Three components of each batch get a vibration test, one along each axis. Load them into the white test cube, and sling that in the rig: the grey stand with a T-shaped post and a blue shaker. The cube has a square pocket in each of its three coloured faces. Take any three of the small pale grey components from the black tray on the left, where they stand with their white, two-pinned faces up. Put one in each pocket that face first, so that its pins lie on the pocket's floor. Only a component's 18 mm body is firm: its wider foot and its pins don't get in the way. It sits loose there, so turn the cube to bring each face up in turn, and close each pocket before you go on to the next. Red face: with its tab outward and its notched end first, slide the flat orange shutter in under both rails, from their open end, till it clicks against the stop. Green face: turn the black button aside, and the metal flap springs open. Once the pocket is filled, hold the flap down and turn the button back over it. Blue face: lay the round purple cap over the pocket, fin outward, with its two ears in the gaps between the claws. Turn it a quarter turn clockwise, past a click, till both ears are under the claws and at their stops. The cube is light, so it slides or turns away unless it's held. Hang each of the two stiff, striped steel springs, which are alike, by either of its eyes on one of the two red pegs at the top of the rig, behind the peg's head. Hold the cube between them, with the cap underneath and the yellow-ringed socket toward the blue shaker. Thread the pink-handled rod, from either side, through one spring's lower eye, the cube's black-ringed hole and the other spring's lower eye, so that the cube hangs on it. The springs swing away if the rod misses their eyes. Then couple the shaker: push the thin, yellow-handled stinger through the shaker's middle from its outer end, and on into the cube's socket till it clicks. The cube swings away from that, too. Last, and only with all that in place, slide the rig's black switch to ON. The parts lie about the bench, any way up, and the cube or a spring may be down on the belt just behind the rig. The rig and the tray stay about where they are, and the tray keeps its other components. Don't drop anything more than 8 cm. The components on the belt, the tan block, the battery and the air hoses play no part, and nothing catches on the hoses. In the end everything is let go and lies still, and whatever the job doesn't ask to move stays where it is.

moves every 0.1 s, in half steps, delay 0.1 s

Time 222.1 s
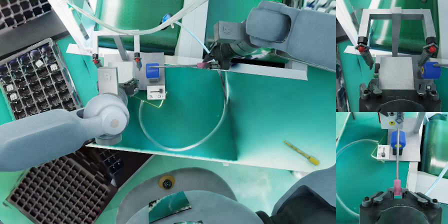C579 R526750336462593500497498600015e620636294 L467751327497585552600501504072e392652254

L499498510
L501502506
L503502510
Re491484505 L503500512
Re489482505 L503500512
